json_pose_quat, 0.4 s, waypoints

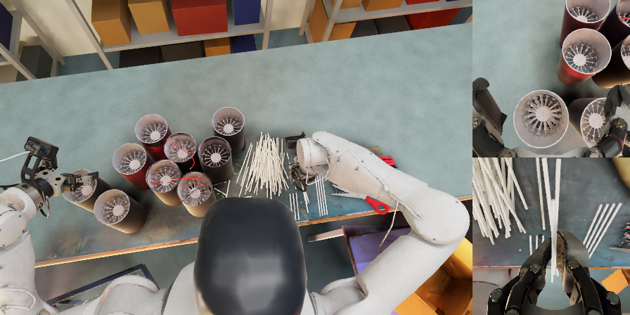R 396 -206 54, 0 0 -100, 18 -98 0, 5. L 358 454 267, 75 -30 -59, -36 -93 2, 120. Camera 71 0 1077, 36 2 -93, 2 -100 -1
{"right": {"position": [0.396, -0.206, 0.054], "rotation": [0.002, 0.996, 0.089, 0.001], "gripper": 0.005}, "left": {"position": [0.358, 0.454, 0.267], "rotation": [0.091, 0.876, -0.161, 0.446], "gripper": 0.120}}

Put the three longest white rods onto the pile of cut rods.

{"right": {"position": [0.434, -0.145, 0.064], "rotation": [0.002, 0.999, 0.052, 0.001], "gripper": 0.000}}
